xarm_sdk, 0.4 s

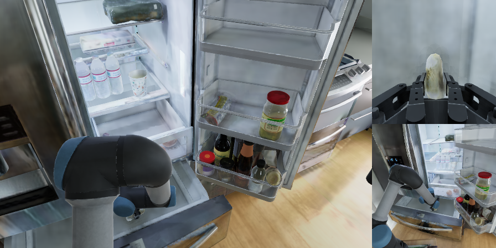R 571 -87 114, -1 0 -100, -100 0 1, 27. Camera -122 1 1172, 69 -34 -63, -43 -90 0
arm.set_servo_cartesian([571.1, -86.8, 114.2, 179.6, 0.2, -90.0])
arm.set_gripper_position(273)

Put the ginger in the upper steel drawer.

arm.set_servo_cartesian([573.0, -84.9, 86.0, 179.9, 0.4, -90.0])
arm.set_gripper_position(443)
